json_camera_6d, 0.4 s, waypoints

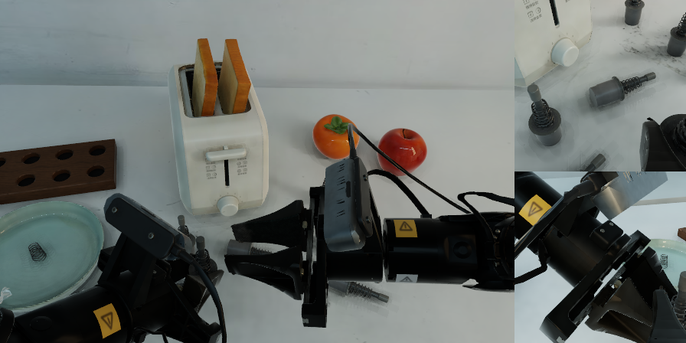R -13 72 411, -98 2 21, 14 -67 73, 30. L -59 109 462, 51 -9 86, 80 43 -43, 26. Camera 507, 2 -73 -68
{"right": {"position": [-0.013, 0.072, 0.411], "rotation": [-0.156, -0.739, -0.656, 0.136, -0.674, 0.727], "gripper": 0.030}, "left": {"position": [-0.059, 0.109, 0.462], "rotation": [0.327, -0.901, -0.286, 0.796, 0.425, -0.431], "gripper": 0.026}}

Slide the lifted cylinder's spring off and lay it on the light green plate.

{"right": {"position": [-0.024, 0.072, 0.410], "rotation": [-0.161, -0.734, -0.659, 0.110, -0.677, 0.727], "gripper": 0.030}, "left": {"position": [-0.069, 0.102, 0.445], "rotation": [0.321, -0.905, -0.281, 0.806, 0.416, -0.422], "gripper": 0.000}}
